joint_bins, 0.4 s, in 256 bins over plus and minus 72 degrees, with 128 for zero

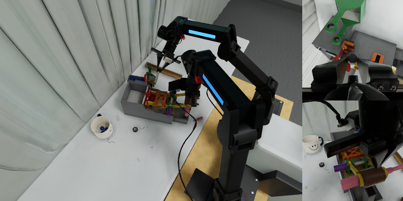R joints -1 152 145 -78 -47 -119, 517 -119 153, 2 75 -66, -86 -33 -40, 19. L joints -44 116 103 -72 4 -72, 294 -31 202, 0 -12 -99, -49 86 -11, 0. Camera 192 420 874, 30 -42 -86, -83 -56 -1

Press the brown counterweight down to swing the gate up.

128 128 128 128 128 128 0 127 128 128 128 127 127 0
